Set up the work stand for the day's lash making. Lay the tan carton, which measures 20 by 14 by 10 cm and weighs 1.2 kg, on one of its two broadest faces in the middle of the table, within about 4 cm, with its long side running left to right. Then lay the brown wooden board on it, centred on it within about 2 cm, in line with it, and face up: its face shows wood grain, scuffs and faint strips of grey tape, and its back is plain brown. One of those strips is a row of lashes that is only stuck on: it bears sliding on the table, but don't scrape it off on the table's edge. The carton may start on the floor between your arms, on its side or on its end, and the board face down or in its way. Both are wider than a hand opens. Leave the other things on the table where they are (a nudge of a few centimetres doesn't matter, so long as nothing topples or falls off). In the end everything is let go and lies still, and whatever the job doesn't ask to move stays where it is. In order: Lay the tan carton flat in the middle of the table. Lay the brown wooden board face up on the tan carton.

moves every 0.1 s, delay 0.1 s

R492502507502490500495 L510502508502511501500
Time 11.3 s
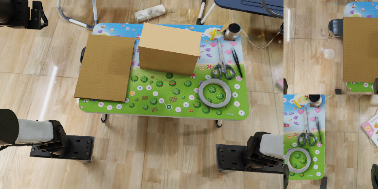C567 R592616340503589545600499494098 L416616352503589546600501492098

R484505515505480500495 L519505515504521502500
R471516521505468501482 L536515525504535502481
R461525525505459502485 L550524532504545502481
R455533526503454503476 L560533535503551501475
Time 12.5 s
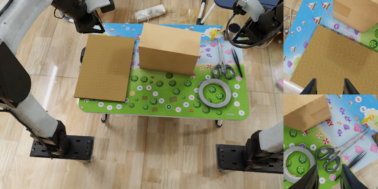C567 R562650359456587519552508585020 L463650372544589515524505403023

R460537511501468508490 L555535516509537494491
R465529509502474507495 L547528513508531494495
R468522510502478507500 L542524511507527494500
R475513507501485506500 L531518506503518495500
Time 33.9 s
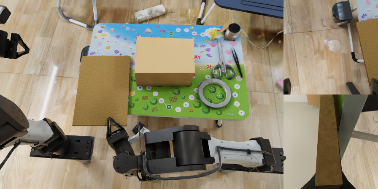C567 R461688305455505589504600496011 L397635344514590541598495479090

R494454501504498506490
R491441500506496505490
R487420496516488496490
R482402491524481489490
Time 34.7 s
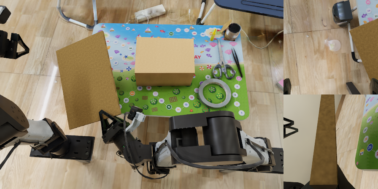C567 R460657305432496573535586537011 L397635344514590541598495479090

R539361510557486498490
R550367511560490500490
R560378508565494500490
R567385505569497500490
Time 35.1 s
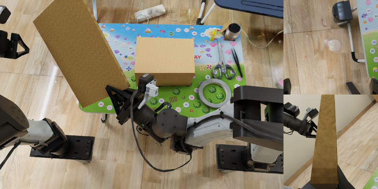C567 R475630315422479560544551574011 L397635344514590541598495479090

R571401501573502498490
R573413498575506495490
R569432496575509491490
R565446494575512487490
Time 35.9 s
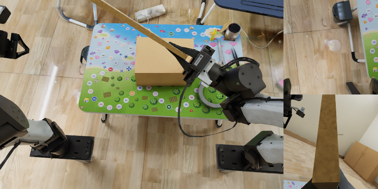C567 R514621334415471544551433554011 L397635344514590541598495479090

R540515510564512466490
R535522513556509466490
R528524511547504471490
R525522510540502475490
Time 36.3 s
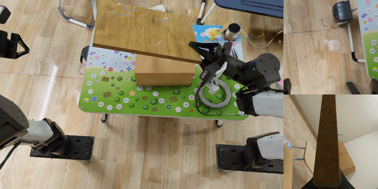C567 R528636343412489546521403516011 L397635344514590541598495479090

R520518506534499480490
R517513505530498483490
R513505504524497489490
R510500505518498493490
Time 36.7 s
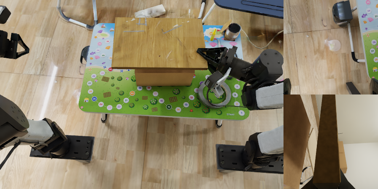C567 R536649346411500547501400501011 L397635344514590541598495479090

R506490504514498497490
R503480503512499500490
R501475502512498501490
R500475501511498502490
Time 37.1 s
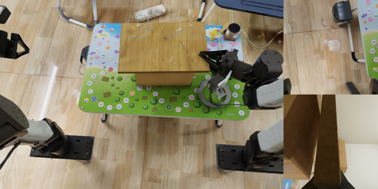C567 R538653347412503548497400501011 L397635344514590541598495479090

R500475501511498502490
R499475501511498502490
R499475501511498502490
R499475501511498502490
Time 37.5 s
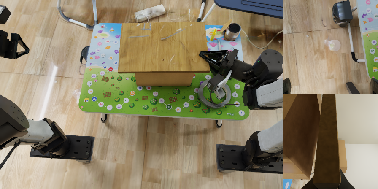C567 R538653347412503548497400500011 L397635344514590541598495479090

R499475501511498502490
R500478501510498502490
R500483500508499501490
R500489500505500501490
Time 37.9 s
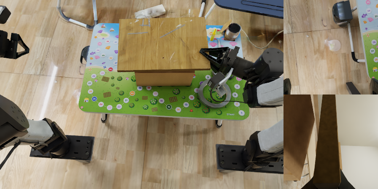C567 R537648348411498545499400493011 L397635344514590541598495479090

R500494500
hold
R501501502
R501502502
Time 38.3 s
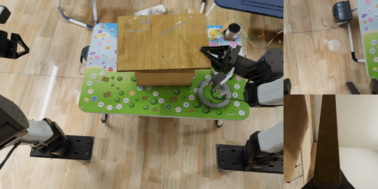C567 R537646347410496544499401490011 L397635344514590541598495479090

R501502502
R501502502
R501502502
R501502502
R501502502
R501502501
R500502501
hold
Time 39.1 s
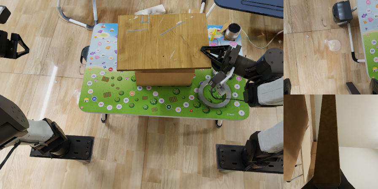C567 R537646348411496545499401490011 L397635344514590541598495479090

hold
hold
hold
hold
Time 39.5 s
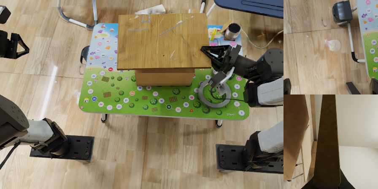C567 R538647348411496546499400491011 L397635344514590541598495479090

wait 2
R501504499499500499490
R501507498
R503516496496501498490
R504524494494502498490
R505531493492503498490
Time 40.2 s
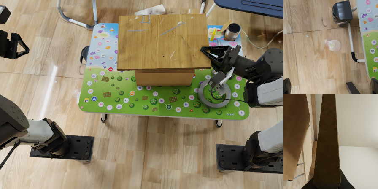C567 R538650347412499547498400494011 L397635344514590541598495479090

R505534494491503497490
R504528496495502497490
R503522496498501497490
R502521496499500497490
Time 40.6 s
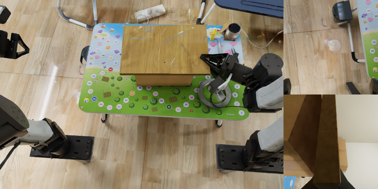C567 R539657347413504550496400502011 L397635344514590541598495479090

R501519494500499497490
R500515494500498498490
R500516493498498498490
R500515493496498498490
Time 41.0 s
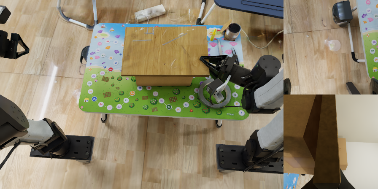C567 R539659347414504550494400498011 L397635344514590541598495479090

R500515493495498499490
R500515493495498499490
R500514493494498499490
R500514493494498499490
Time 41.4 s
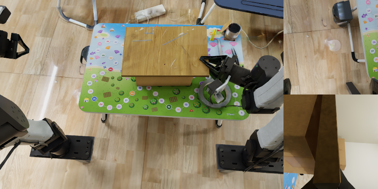C567 R539659347414504550494400497011 L397635344514590541598495479090

R500514493494498499490
R500514493494499499490
R500514494494499499490
R500513494494499500490
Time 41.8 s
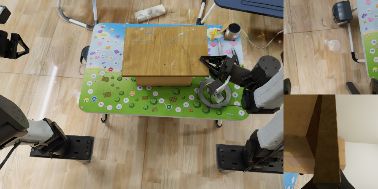C567 R539660347414504550493400497011 L397635344514590541598495479090

R500513495493499500490
R500511495494499500490
R499509495494499500490
R499509496495499500490
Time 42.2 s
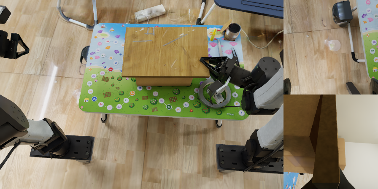C567 R540660346414504550494400497011 L397635344514590541598495479090

R499508497495499500490
R499507497495499500490
R499505498496499500490
R499504498497499500490
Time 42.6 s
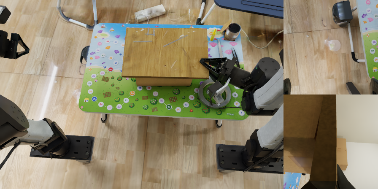C567 R540662346414505550493400499011 L397635344514590541598495479090

R499502499
R499502499
R499502499
R499501499
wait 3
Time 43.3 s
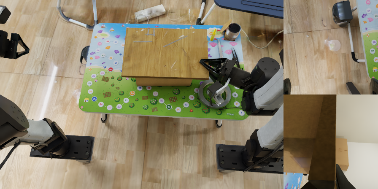C567 R540662346414506550493400500011 L397635344514590541598495479090

R500501499499500500540
R500501499499500500540
R500495501503500500540
R501483509511501500512
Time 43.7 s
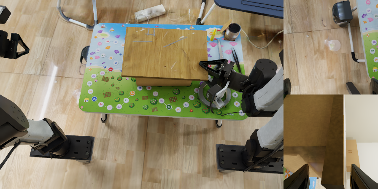C567 R539668343413512547494401514055 L397635344514590541598495479090

R501480510514502500507
R501480510514502500500
R501481508513502500500
R502484507511502500500
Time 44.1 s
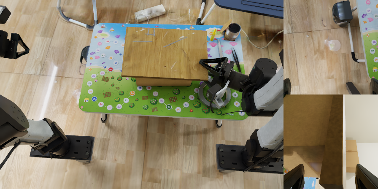C567 R539666344413510547493401510061 L397635344514590541598495479090

R506486505509503500500
R510489503507503500500
R522489501505504500500
R531489498503505500500
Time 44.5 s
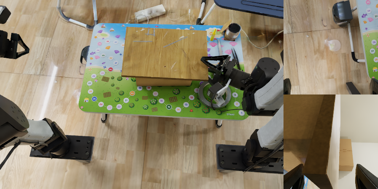C567 R542664346414508551494400504061 L397635344514590541598495479090

R536484494501508499500
R535482489498509499500
R532475487496513498500
R530474488492517499500
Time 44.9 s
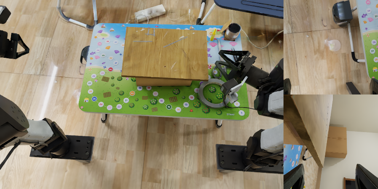C567 R556653346423505564491401496061 L397635344514590541598495479090

R523483489489516500500
R519495493485515502500
R513509499484511503500
R509512502487507503500
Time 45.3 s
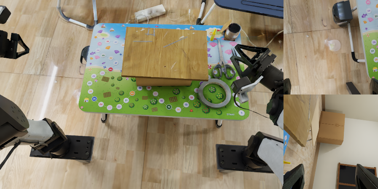C567 R561644343433507573489401500061 L397635344514590541598495479090

R505512502491504502500
R504506502495503501500
R503502502497502500500
R502500502
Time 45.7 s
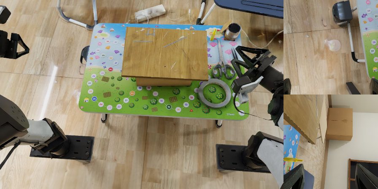C567 R562647343435512575491401508061 L397635344514590541598495479090

R502498502
R501498501
R501498500
hold
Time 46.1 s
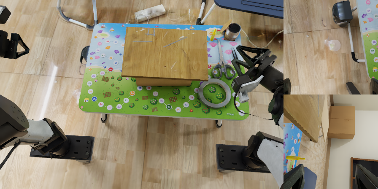C567 R563647343436513575491401509061 L397635344514590541598495479090

hold
hold
hold
hold
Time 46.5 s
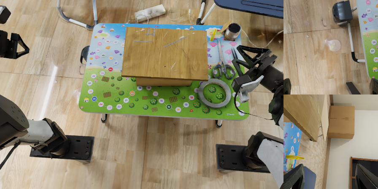C567 R563647343436513576491401509061 L397635344514590541598495479090

hold
hold
hold
hold
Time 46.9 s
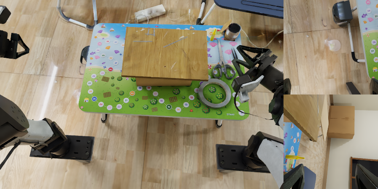C567 R563647343436513576491401509061 L397635344514590541598495479090

hold
hold
hold
hold
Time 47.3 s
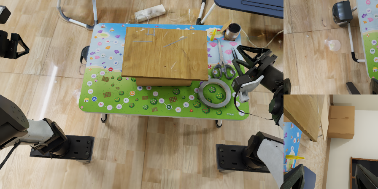C567 R563647343436513576491401509061 L397635344514590541598495479090

hold
hold
hold
hold
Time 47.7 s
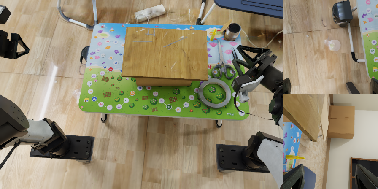C567 R563647343436513576491401509061 L397635344514590541598495479090

done
